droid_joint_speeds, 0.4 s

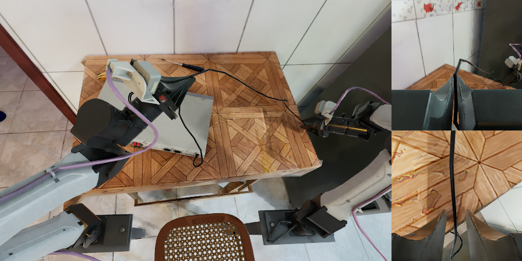R joints -38 117 68 -42 -57 -111, 356 -433 23, 51 66 -55, 86 -43 28, 25. L joints -37 66 34 52 12 -4, 285 44 339, 61 -72 34, -77 -64 0, 3. Camera -16 70 681, 45 -9 -89, -3 -100 9

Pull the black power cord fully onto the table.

[0.00, -0.01, -0.01, 0.01, -0.04, -0.01, 0.76, 0.00, 0.00, 0.00, 0.00, 0.00, 0.00, 1.00]
